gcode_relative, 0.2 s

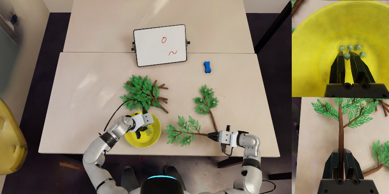R 282 -229 71, 25 79 -56, 96 -13 25, 9. L 324 65 31, 16 -49 -86, -94 -34 1, 10. Camera 59 41 1008, 40 3 -92, 3 -100 -1

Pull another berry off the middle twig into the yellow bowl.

T1 G91 G1 X0.0 Y0.0 Z0.0 A0.0 B0.0 C0.0 S0.0
T2 G91 G1 X0.0 Y0.0 Z0.0 A0.0 B0.0 C0.3 S10.1
